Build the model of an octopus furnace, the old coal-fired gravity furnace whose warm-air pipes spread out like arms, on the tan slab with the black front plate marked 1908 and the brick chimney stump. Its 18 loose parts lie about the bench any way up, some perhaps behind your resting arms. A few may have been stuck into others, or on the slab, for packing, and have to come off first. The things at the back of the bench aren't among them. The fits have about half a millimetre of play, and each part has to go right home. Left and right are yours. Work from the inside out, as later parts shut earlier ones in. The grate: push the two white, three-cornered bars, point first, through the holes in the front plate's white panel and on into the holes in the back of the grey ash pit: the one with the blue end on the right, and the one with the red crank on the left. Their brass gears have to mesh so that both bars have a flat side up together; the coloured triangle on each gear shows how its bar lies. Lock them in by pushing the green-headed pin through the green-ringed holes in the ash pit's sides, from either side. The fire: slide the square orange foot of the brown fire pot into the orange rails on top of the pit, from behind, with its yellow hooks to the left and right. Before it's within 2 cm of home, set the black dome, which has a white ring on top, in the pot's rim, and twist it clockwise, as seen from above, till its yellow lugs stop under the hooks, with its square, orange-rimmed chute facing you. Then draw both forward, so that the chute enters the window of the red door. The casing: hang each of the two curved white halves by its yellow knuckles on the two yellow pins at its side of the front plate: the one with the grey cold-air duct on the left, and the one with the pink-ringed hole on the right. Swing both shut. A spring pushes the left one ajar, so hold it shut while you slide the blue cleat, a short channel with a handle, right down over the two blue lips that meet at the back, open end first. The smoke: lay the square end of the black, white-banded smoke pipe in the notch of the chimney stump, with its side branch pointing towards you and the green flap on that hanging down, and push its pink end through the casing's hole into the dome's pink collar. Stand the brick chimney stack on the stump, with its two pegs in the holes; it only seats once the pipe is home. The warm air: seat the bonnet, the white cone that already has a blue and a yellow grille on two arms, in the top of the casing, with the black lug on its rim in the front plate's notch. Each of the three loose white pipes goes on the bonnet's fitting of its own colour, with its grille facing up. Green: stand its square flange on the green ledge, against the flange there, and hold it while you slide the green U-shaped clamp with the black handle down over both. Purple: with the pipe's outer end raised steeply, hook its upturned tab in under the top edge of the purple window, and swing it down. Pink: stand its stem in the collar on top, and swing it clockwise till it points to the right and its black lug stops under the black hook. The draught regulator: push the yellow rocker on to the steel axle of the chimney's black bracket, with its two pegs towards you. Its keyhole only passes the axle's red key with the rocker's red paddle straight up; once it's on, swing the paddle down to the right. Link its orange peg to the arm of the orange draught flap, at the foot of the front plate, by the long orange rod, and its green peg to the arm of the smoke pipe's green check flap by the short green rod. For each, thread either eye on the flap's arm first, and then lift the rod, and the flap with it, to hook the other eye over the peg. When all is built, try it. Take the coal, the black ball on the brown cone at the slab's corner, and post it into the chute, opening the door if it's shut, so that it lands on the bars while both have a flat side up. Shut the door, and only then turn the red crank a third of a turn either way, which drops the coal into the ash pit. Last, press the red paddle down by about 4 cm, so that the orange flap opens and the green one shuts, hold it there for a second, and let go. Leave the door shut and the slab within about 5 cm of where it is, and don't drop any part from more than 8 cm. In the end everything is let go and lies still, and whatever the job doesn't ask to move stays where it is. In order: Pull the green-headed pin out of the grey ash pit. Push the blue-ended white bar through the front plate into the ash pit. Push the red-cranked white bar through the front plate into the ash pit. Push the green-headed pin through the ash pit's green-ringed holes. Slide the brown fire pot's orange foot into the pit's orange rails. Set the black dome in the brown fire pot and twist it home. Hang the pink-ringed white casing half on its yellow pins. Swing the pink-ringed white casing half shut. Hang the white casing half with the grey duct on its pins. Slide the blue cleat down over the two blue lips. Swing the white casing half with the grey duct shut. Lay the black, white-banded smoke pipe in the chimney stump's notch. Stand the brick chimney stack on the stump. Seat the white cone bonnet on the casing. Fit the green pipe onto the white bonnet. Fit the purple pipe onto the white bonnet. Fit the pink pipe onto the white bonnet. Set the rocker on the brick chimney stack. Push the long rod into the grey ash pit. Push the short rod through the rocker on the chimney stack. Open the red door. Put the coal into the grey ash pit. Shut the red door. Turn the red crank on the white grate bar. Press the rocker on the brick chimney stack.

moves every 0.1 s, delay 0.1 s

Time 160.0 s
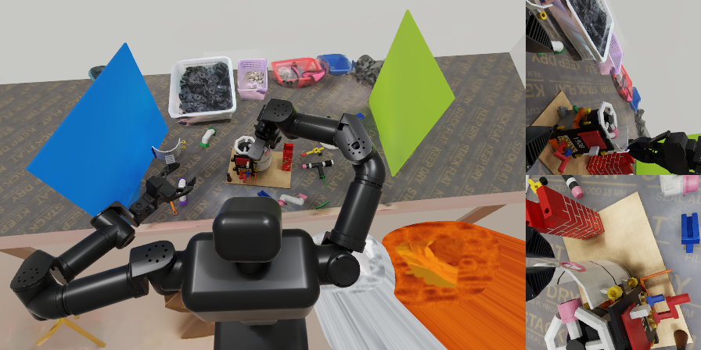C560 R507748424507596527412493548000e570665360 L428742396556523580576525440077e361694276

R503497467505513510500
R503497470505514510500
R503497470505514510500
R503500478505514510500
R502503484505514510500
